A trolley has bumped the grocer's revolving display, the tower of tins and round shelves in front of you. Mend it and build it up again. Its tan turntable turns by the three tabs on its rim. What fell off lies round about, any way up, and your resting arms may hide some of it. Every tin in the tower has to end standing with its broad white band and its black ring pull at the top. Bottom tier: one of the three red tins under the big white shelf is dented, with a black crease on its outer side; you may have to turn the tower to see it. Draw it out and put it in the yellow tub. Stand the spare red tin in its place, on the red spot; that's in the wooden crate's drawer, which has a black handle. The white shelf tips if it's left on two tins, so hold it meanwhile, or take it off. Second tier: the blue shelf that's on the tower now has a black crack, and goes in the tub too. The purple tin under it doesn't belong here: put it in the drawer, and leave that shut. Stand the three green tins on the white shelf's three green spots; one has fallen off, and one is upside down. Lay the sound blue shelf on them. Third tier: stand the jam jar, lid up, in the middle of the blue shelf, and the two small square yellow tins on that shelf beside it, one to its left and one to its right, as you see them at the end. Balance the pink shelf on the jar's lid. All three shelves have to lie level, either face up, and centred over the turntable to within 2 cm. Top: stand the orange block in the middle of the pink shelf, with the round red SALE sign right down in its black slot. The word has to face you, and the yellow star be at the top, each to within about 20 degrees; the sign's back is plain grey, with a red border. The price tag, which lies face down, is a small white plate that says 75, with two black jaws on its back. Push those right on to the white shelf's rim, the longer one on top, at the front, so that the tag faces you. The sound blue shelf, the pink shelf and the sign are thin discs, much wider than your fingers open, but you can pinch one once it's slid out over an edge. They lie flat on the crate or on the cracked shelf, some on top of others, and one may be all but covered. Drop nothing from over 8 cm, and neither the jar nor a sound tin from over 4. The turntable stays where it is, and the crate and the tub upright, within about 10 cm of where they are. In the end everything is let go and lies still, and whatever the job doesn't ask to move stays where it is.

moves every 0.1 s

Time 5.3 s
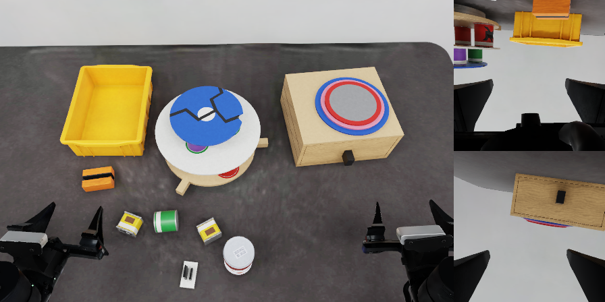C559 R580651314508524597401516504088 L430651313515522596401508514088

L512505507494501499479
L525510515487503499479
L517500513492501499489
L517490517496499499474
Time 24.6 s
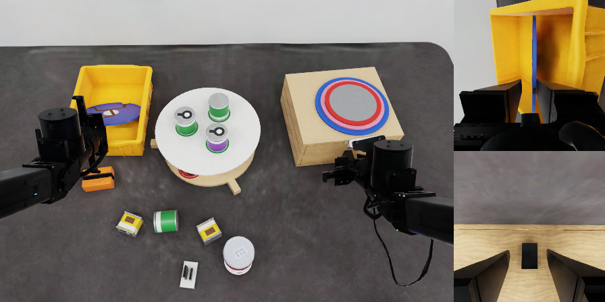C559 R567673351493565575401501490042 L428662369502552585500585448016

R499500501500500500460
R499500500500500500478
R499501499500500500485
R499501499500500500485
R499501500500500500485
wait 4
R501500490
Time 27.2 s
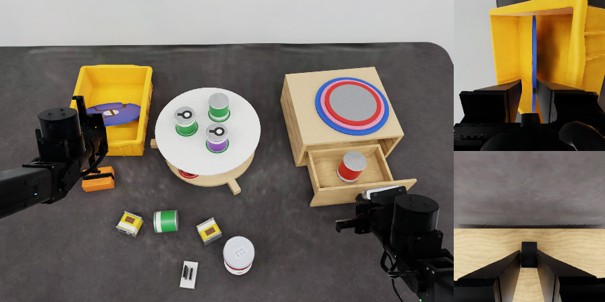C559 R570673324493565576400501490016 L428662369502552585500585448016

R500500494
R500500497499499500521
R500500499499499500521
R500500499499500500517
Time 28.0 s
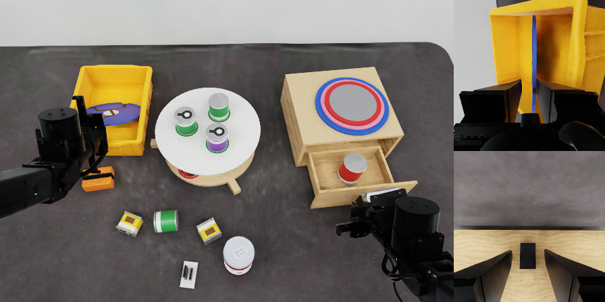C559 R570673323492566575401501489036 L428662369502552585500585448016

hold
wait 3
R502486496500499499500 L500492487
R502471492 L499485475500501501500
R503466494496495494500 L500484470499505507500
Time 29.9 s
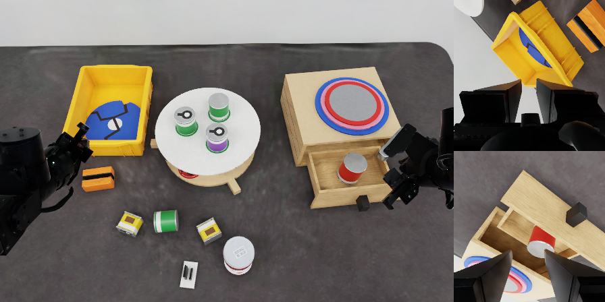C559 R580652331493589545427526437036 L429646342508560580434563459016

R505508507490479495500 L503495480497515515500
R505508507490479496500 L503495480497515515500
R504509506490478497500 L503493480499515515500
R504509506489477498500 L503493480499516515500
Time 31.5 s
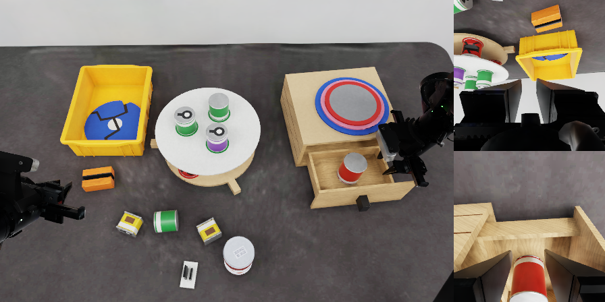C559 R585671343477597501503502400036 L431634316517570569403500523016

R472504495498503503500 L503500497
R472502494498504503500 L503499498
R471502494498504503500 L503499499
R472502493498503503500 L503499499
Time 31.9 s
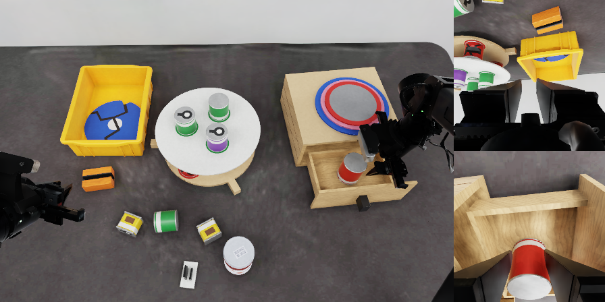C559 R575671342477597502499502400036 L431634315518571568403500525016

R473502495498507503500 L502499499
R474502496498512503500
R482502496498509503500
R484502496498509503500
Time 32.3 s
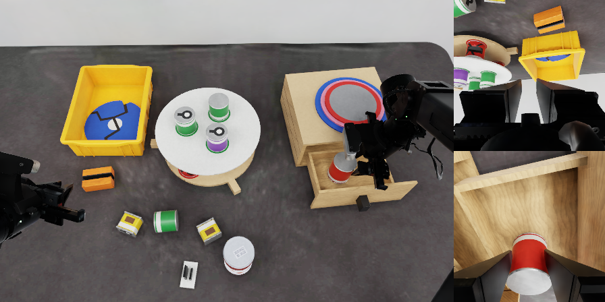C559 R568671343477597505489503401037 L431634315519571568403501526016

R484503496497509503500
R482503496497509503500
R487503496498505503500
R490503495498505503500
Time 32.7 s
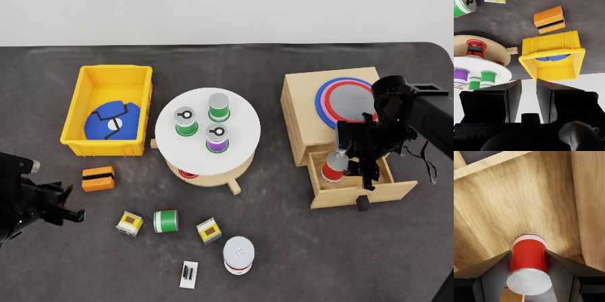C559 R564671342477597507479502402037 L431634315519571568403501526016

R489503495498505502500
R487502496498505502500
R487502496498505502500
R488503496498505502500
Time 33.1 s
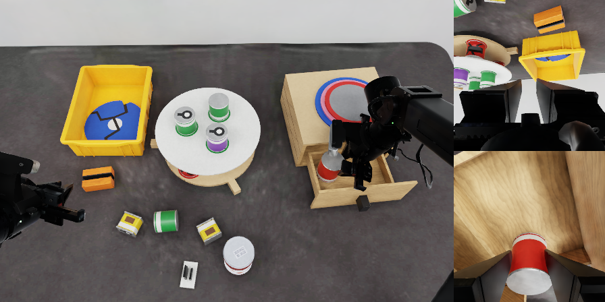C559 R561671342478597509472502404037 L431634315519571568403501526016

R490503497498504502500
R493503497498501502500
R495503497
R495503497
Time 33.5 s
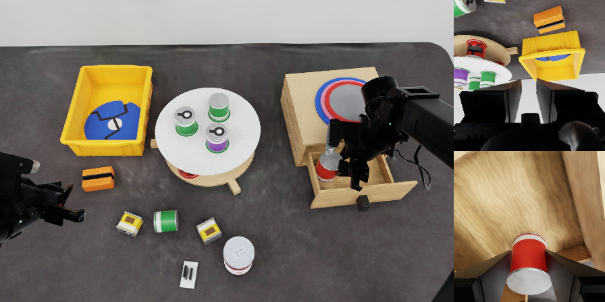C559 R561671342478597509469502405037 L431634315519571568403501526016

R495503497
R495503497
R495503497
R495503497
R497502498
R498502498
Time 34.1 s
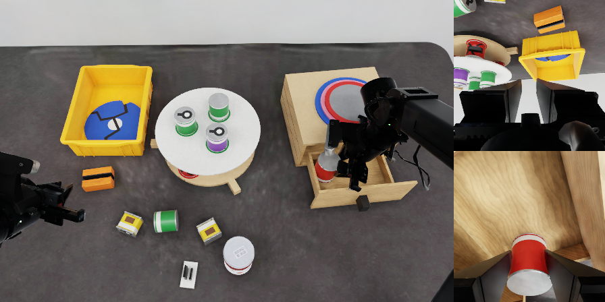C559 R560671342477597508470500405037 L431634315519571568403501526016

hold
hold
R504489498
R508478496
R506471497499505500500
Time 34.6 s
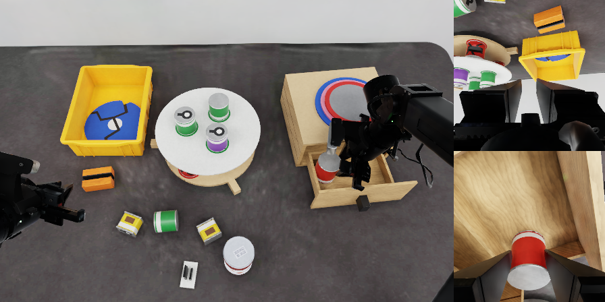C559 R560668341476597507470500405037 L431634315519571568403501526016

R504469499500509499500
R501479500499515497511
R500487500498520496511
R501492502498522496518
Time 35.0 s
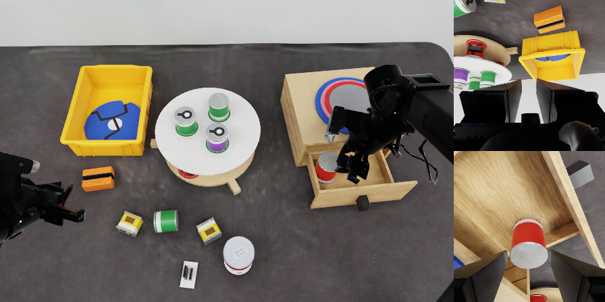C559 R559662341478597509454498411050 L431634315519571568403501526016

R502493503499523496513
R501493504500523496517
R501494504500523496511
R501495504500523496515
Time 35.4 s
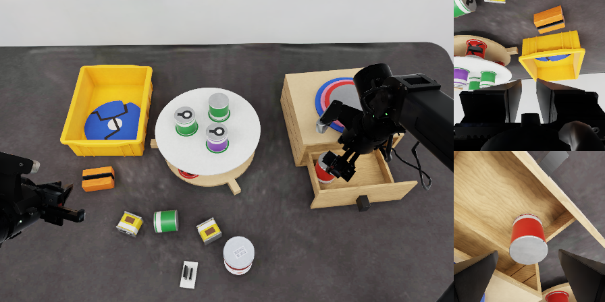C559 R557662341483598511436497424069 L431634315519571568403501526016

R501496503501524497511
R501496504502524497513
R502495505502524497508
R501495505503523497500
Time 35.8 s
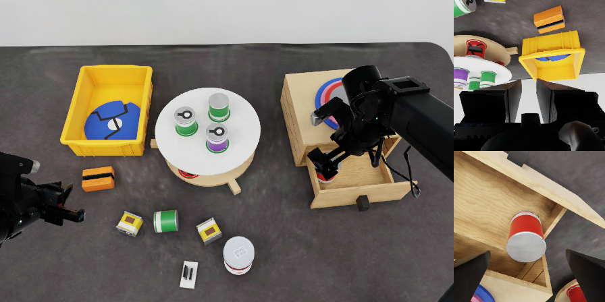C559 R554662342488598514416498446086 L431634315519571568403501526016

R501495504503523498500
R501495505504524498500
R502495506504524498500
R504495505503516498500
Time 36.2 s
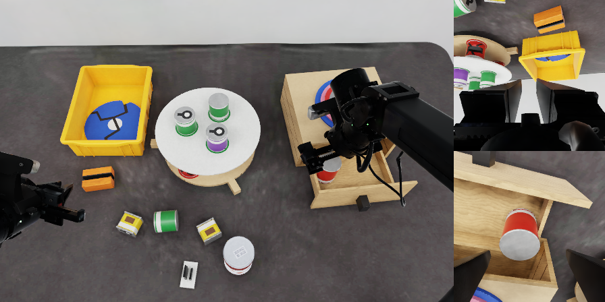C559 R552662342492598518406498466086 L431634315519571568403501526016

R507495504503508498500
R508495504503504497500
R508495504503503497500
R508495504503503497500
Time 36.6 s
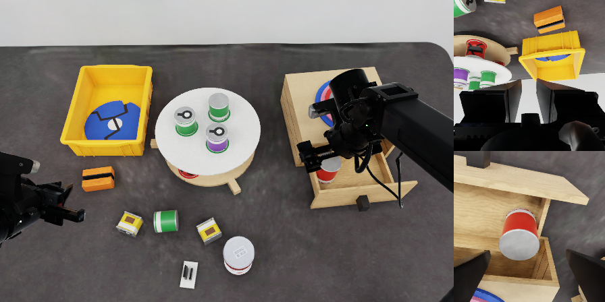C559 R552662342492598519404498471086 L431634315519571568403501526016

R508495504502503497500
R506496503502502498500
R504497502
R502497501
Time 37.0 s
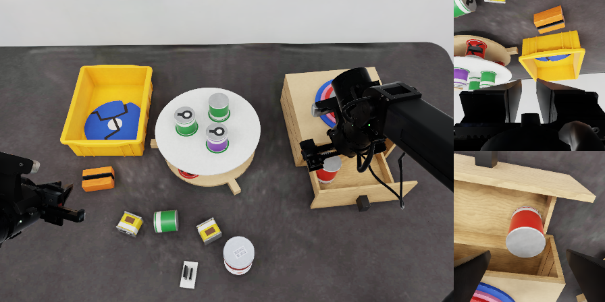C559 R553661343495598520404500473086 L431634315519571568403501526016

R501499501
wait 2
R500507501
R500513502
R500516501
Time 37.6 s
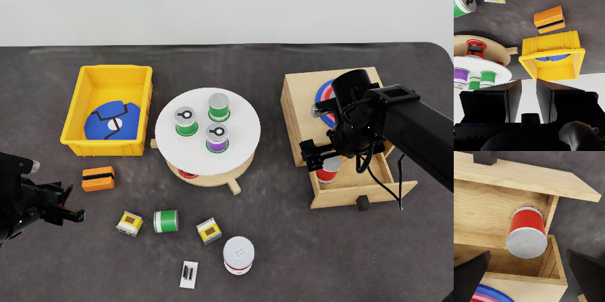C559 R553663344495597522404501474086 L431634315519571568403501526016

R500512500
R500510500
R500511500
R501512499
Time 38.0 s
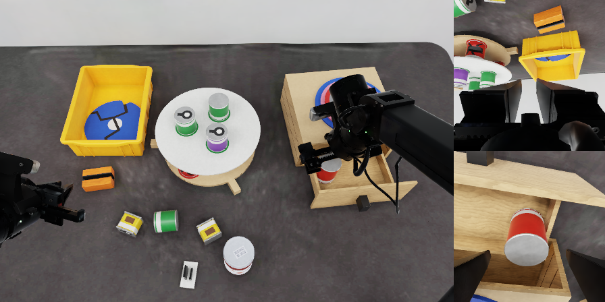C559 R553666344495597522404501474086 L431634315519571568403501526016

R501512499
R500511500
R500511500
R500508499
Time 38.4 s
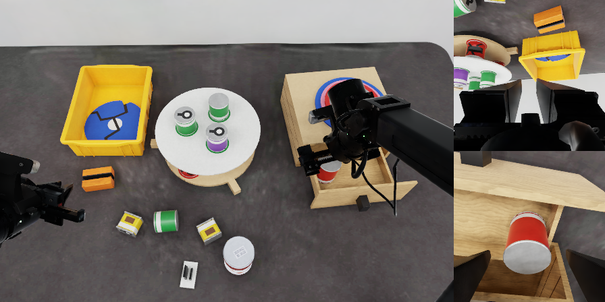C559 R554669344495597522404501474086 L431634315519571568403501526016

R500506498499500500460
R500504498499500500460
R500504498499500500460
R500504498499500500460
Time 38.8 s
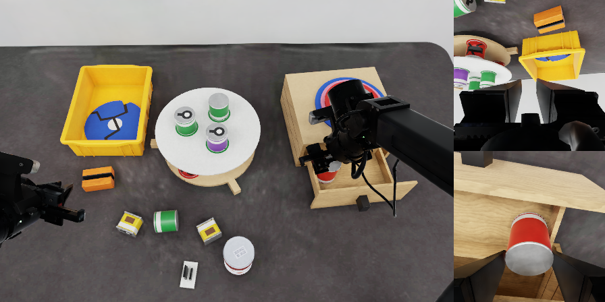C559 R554669344495597522403501474049 L431634315519571568403501526016

R499504498499499500460
R499504498499499500460
R499503498499500500460
R499503498
R499503498
R499503498
R499503498
R499503498
R500503498
R500503498
R499503498
R499503498
R499503498
R499503498
R500503498
R500503498
R500492493 L511498498500496494509
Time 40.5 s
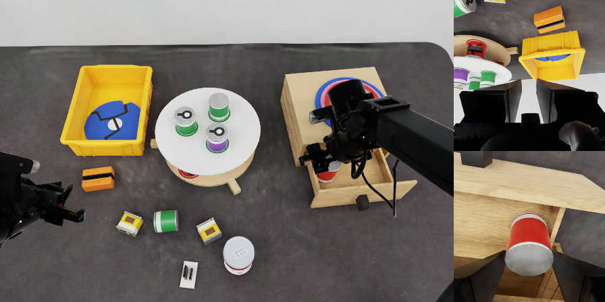C559 R554669345495597523403501474049 L432634315519570568403502526018

R500482487 L522496496499492487509
R497473487501499501490 L527495496497488483514
R492466493506500503490 L525497497496486482509
R482468495512500508490 L524496497497486481513
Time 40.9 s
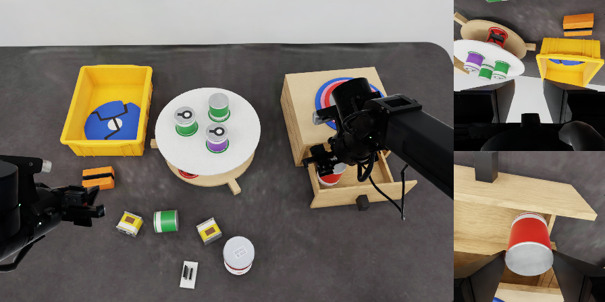C559 R553662340495597524403501474049 L443632313527568568404522515035

R474472493517499511490 L525494498497487481509
R471475493519499513490 L525496497496487481513
R473476497520500513490 L524496497495487481509
R473476498520500515490 L523496498495488481513
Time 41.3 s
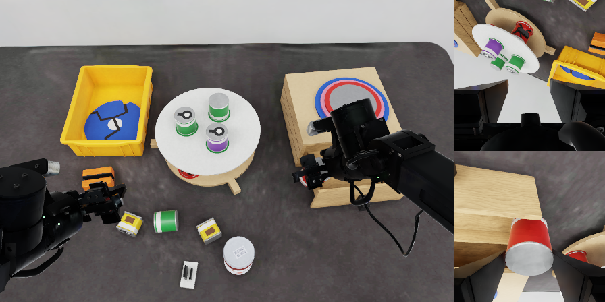C559 R543657334481589542404493471049 L454630311534564568411546501051

R472475498520500516490 L523496498495488482509
R472474498519499516490 L524496498495488482512
R472473499519499517490 L523496499494488482508
R472473498519498518490 L523495499493489481512
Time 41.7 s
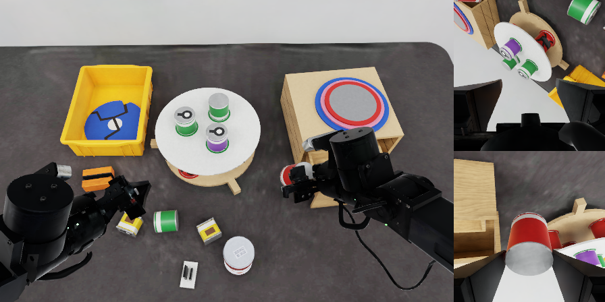C559 R534653330465575556407481467049 L464628309541561568425565487067

R472472497518498518490 L523495499493490481509
R472471497518497519490 L523494499493490481509
R472470498517497519490 L523494499493490482505
R472469497517496520490 L523494499492490482500
